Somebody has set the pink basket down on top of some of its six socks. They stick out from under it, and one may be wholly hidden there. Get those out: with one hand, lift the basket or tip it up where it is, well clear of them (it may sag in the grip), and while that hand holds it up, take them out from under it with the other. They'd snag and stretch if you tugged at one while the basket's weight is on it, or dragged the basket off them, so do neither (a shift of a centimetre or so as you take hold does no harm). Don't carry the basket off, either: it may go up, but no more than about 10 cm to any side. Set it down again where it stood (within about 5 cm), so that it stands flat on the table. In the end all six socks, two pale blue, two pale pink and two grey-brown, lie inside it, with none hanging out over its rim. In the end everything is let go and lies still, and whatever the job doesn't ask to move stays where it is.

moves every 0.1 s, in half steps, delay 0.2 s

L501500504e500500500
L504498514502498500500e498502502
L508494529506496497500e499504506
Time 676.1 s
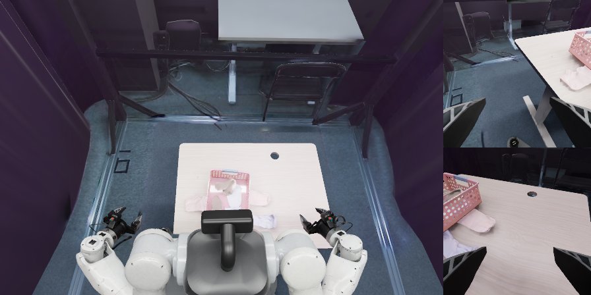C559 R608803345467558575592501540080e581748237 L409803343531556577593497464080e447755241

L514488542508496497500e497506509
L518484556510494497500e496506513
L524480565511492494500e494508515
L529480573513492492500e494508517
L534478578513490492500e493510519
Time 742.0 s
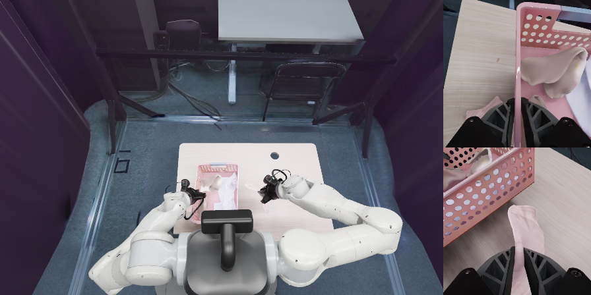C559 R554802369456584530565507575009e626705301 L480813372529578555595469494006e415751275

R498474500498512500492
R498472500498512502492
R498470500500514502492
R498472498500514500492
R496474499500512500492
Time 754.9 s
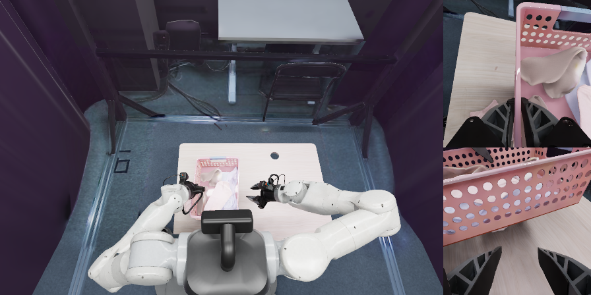C559 R541800366432568527538501592043e622696312 L479797373529579553595469494006e414751277

R495518497 L503470508e483486521
R495518495500494500500 L497472509
R496518499500494502500 L501472504
R495522497500494502500 L501468504500500500495
R495522495500494502500 L499466506
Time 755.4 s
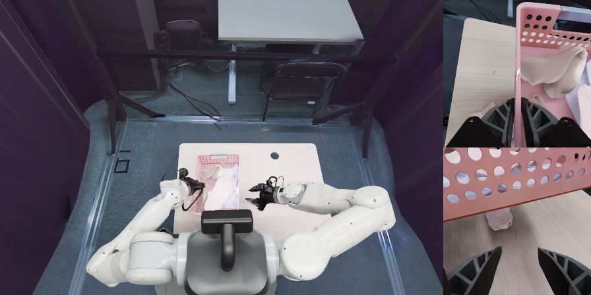C559 R540804365430567525534501594043e620698316 L480791374530579553594468495006e413749280

R495518495500494502500 L499470508e487486522
R495518497500494502500 L501470508500500498495e483484523
R495520497500494502500 L499470506
R495522495500494502500 L501468506
R493522495500492502500 L499468506
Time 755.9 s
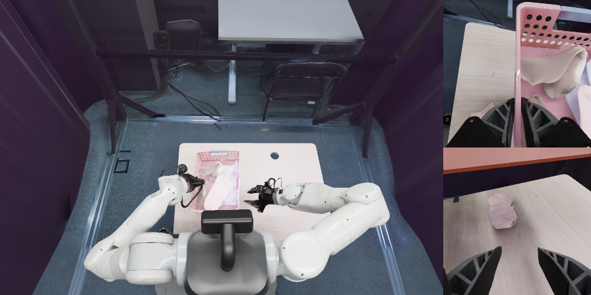C559 R539808364427565522529501596043e618701320 L480784375531580552594467496006e411747285

R495518495500494502500 L499472506500500500495
R495516497500496502500 L499472506e487484522
R495518497500496502500 L501472506e485482522
R495518497502494502500 L499474506
R495516495500494502500 L501476504500502500495
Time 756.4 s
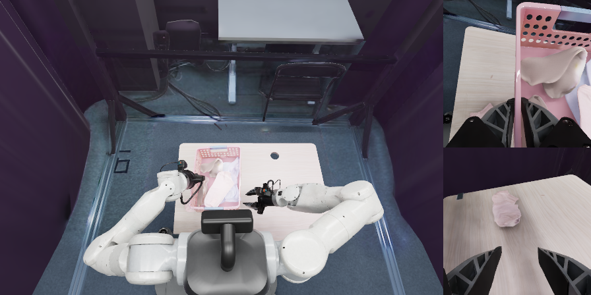C559 R538812363425563519525501597043e615703323 L480778376531580551594466496006e410746288

R495514497 L499478504
R496512499500496500500 L497478507
R496510501 L499484504500498500495e486482516
R496508501500498502500 L499484504e484480516
R496508499 L498486502
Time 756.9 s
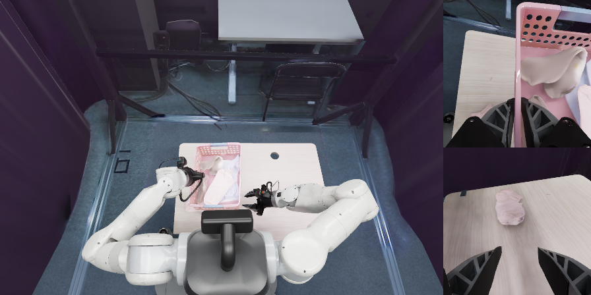C559 R537815362424562516521501598043e613706325 L480773376531581550594466496006e408744291

R498510498500498502500 L500486502
R498508500 L500488502
R498508500500498500500 L501488504
R498506500 L501488504e488482512
R498506500502496500500 L500488502e486478512
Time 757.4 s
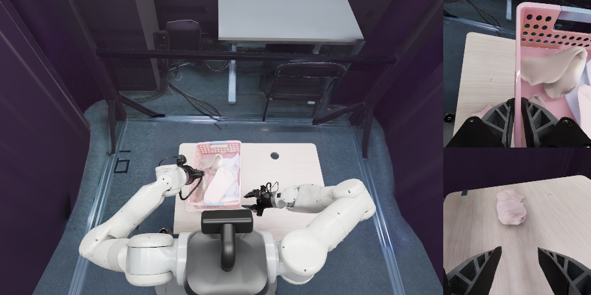C559 R536817362422561515519501598043e612708326 L480770377531581550594467496006e406741294

R498508500 L498488502500502500495
R498508500 L502490502
R496506501500498502500 L498490502
R496506501 L496490503
R498508500 L499488504e490480512
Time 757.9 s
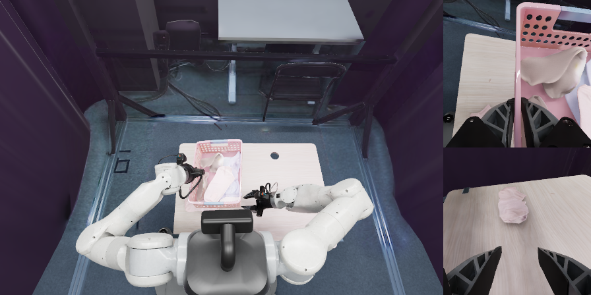C559 R536819361422561514517500599043e611709327 L480768377532581550594466496006e405738296

R498508498500498502500 L499486504e488478514
R498504500 L498490502
L500494502
hold
hold
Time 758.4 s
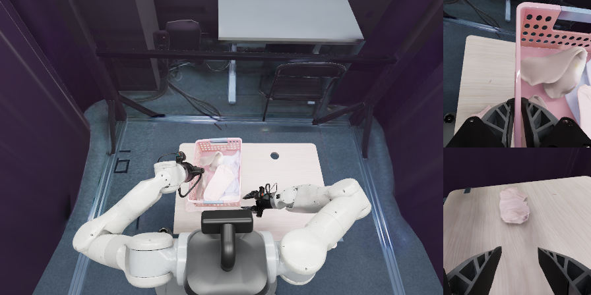C559 R535820361421560513516500599043e610710327 L480765377532581550594466496006e403736297

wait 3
R492504499500498500500e496504503
R473510496500494498500e491516505
R446520490500488498500e483532507
R421526484500484500500e475548508
R403532476500484500500e468562505
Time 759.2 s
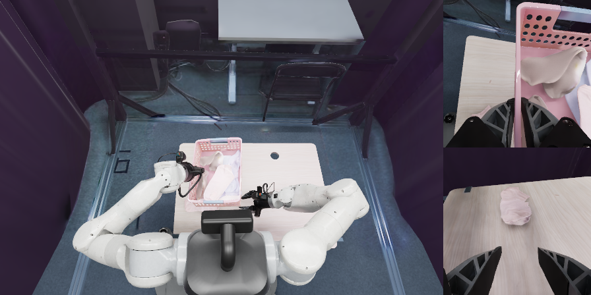C559 R530821361421560510512499599043e608714328 L480765378531581550594466496006e403735298

R393534472498486500500e464570499
R388532470496490503500e461576494
R391530472e459578486
R399526473e460576478
R414522476496502503500e464570473
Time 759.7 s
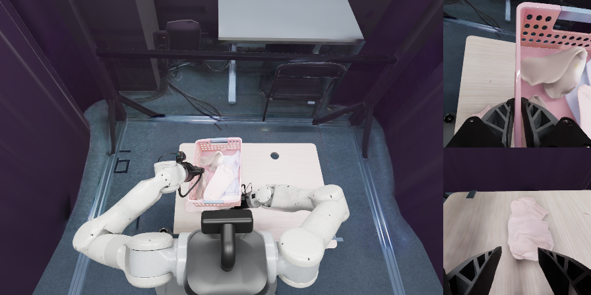C559 R504828359420561503502497600043e600729327 L480765378531581550594466496006e403735298

R433518482494506501500e470558472
R453516485494506501500e476544475
R470510488e485528484
R491508491e493512491
R497504496
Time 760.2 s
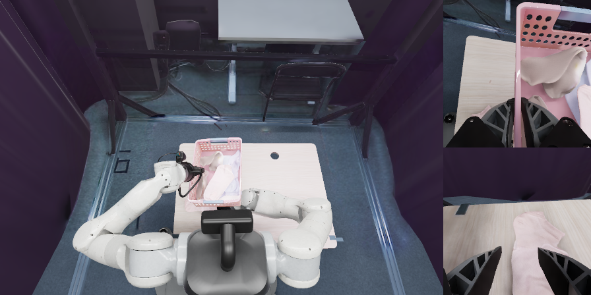C559 R489831357420560504504499600043e593741323 L480765378531581550594466496006e403735298

hold
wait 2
R498508500
R494514501
R492514499
R491514497
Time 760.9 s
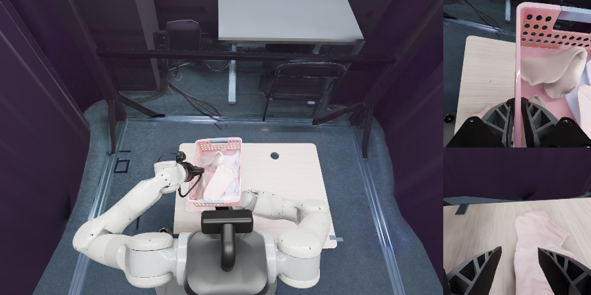C559 R488832357420560504505500600043e592743322 L480765378531581550594466496006e403735298

R491514497
R491512497
R493510495
R495510495
R495510497
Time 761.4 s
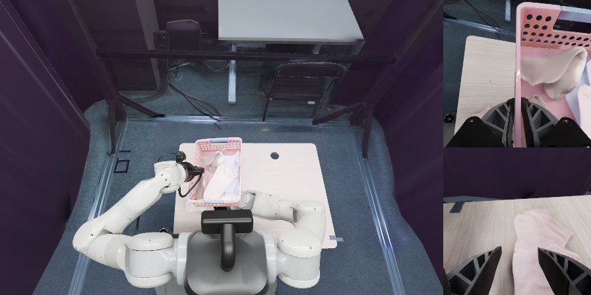C559 R486836357420560504505500600043e589745322 L480765378531581550594466496006e403735298

R495510497
R495510497
R497510496
R499512496
R501514496
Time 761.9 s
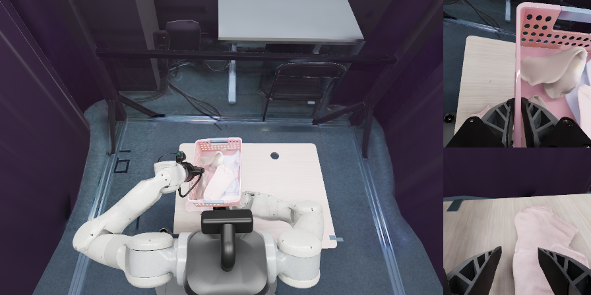C559 R485837357420560504505499600043e587746322 L480765378531581550594466496006e403735298

R503516495
R505518495
R507522493
R511520492
R513520492497502494460
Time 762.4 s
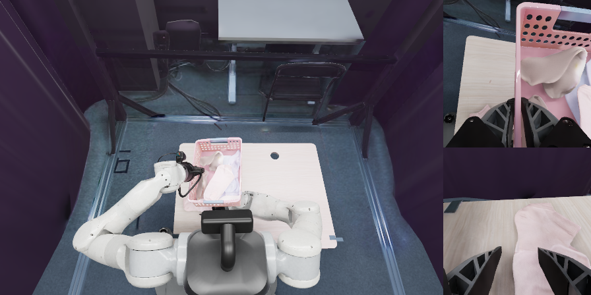C559 R484838358419558504505499600043e585747322 L480765378531581550594466496006e403735298

R515520492497502494460
R514520486497500494471
R515518492497502494489
R515516494497500494491
R515516494497500494491
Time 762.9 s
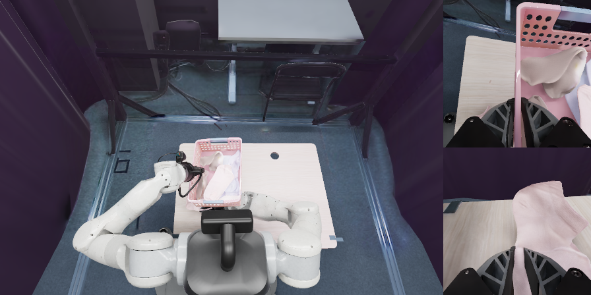C559 R483838357419558505505499600009e585748322 L480765378531581550594466496006e403735298

R513516494499500494491
R513516494
R513516494
R513516494
R513516494
R513516494
R513516494
R515516494
R513516494
R513516494
R513516494
R513516494
R515516494
R513516494
R519506495
R523494494
R526486496
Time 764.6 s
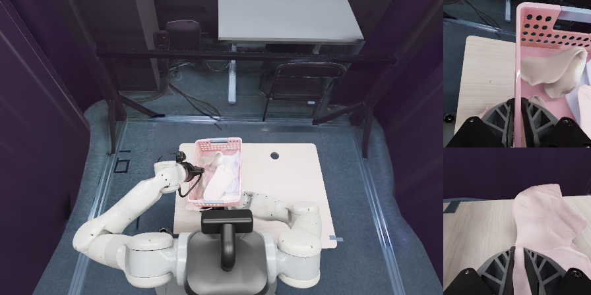C559 R484838357419558504505499600009e585747322 L480765378531581550594466496006e403735298

R520478499
R514476500
R516476502
R521478503
R525478504
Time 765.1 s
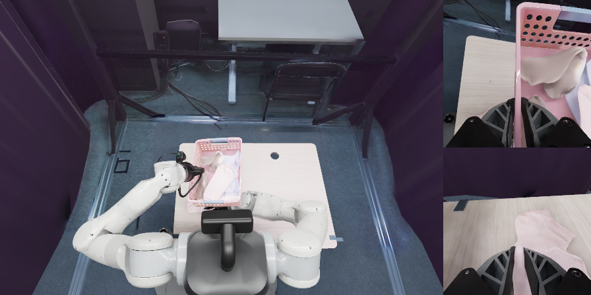C559 R488835356420560504504500600009e591744322 L480765378531581550594466496006e403735298

R525478502
R520478501
R522480501
R525482502
R527482504498502500491
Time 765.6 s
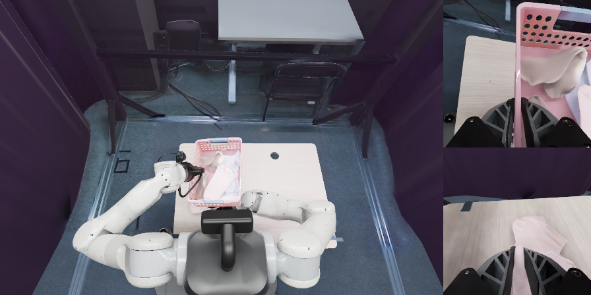C559 R494829355420560504505500600009e597740320 L480765378531581550594466496006e403735298

R527480502
R525482502
R525486502500504500491
R527488504
R531490502
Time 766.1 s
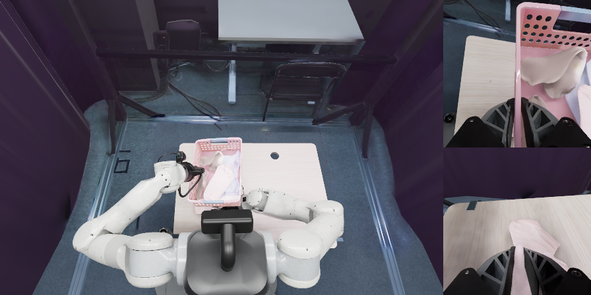C559 R500825356420560504506500600009e603737319 L480765378531581550594466496006e403735298

R531488502500504500491
R525486502
R525488504500504502491
R527490504
R531492503498504500491
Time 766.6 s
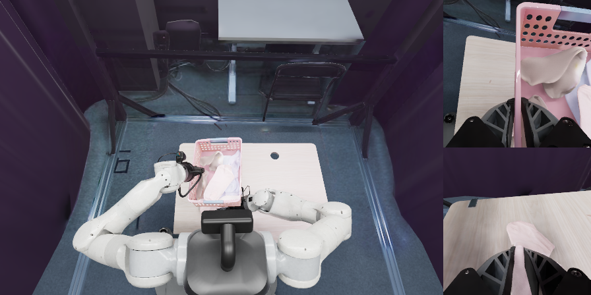C559 R507823356420560507508500600009e607734316 L480765378531581550594466496006e403735298

R531492502
R527490502
R527490504500504500491
R527488504
R529490504498504500491
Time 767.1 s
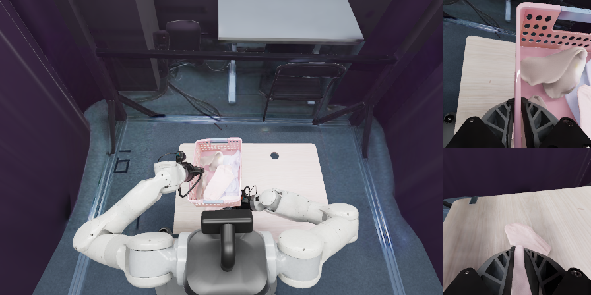C559 R514822356421560508511501599009e611731314 L480765378531581550594466496006e403735298

R529490504498504500491
R525490504
R525490502500504502491
R527488504500506502491
R531490502498506500491
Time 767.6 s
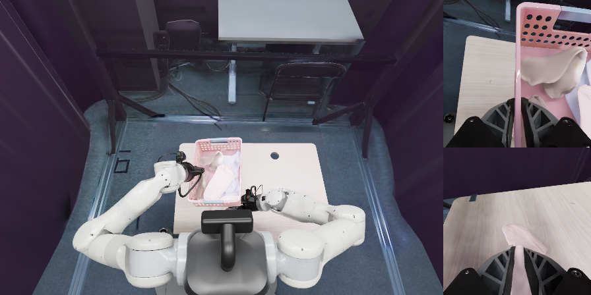C559 R520820357421560509513502599009e615728311 L480765378531581550594466496006e403735298

R531490502498506500491
R527492502498506500491
R525492502498508500491
R527490502498508500491
R529490502498508500491
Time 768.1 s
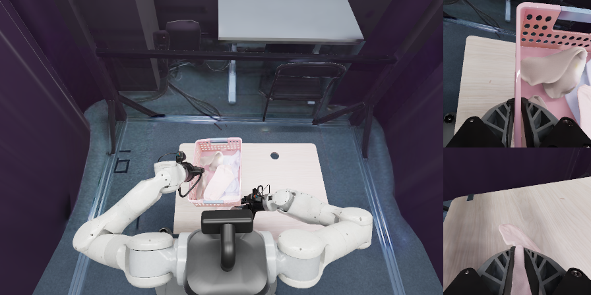C559 R528818358422561513519504598009e618724308 L480765378531581550594466496006e403735298

R529490504498510500491
R525490502498508500491
R527490502498510500491
R527490504498512502491
R529490504498512500491
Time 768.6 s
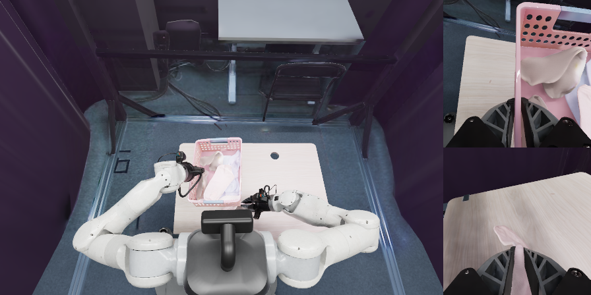C559 R534816358423561518526505596009e621721304 L480765378531581550594466496006e403735298

R529490502496512501491
R527490502496512501491
R527492504498512500491
R525492504498512500491
R525492502498510500491
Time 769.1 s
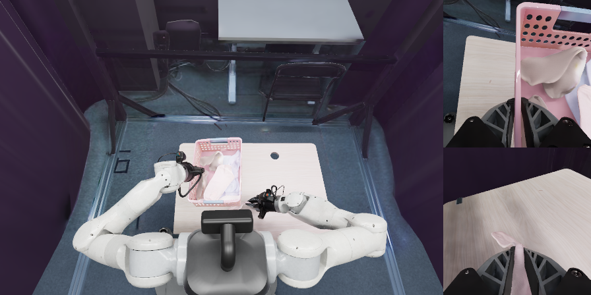C559 R541814359425561524536508593009e623718301 L480765378531581550594466496006e403735298

R522492501498510500491
R519492503498510500491
R516492502498508500491
R512494502498506500491
R512496502498506500491
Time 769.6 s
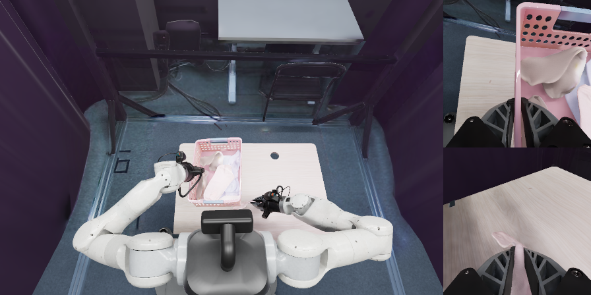C559 R546813360427562528543510590009e625715298 L480765378531581550594466496006e403735298

R512494502498506500491
R512494502500506500491
R510494502500506500491
R508496501
R508496501498504500491
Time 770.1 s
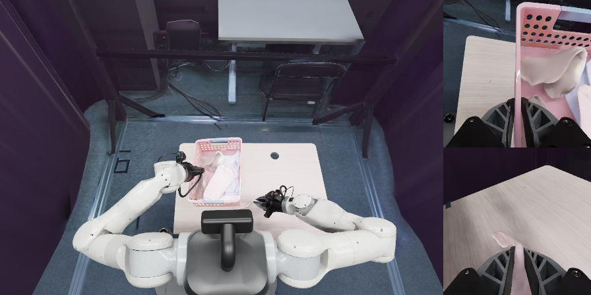C559 R549812360428562531547511587009e626713296 L480765378531581550594466496006e403735298

R508496501498506500491
R508494501
R508494501498504500491
R510496501498506502491
R508496501
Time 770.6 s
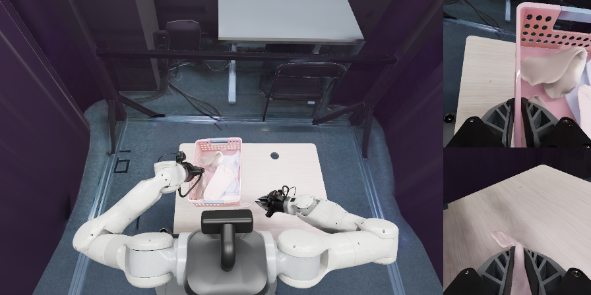C559 R552811361430563533551512585009e626712295 L480765378531581550594466496006e403735298

R510496501500504500491
R510496502500506500491
R508496501
R502496500
hold
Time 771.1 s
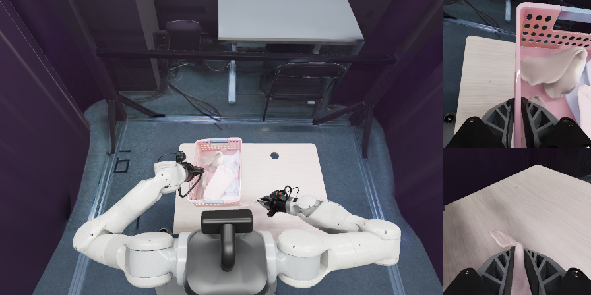C559 R554811361430562536554512584009e627711294 L480765378531581550594466496006e403735298

hold
hold
hold
hold
hold
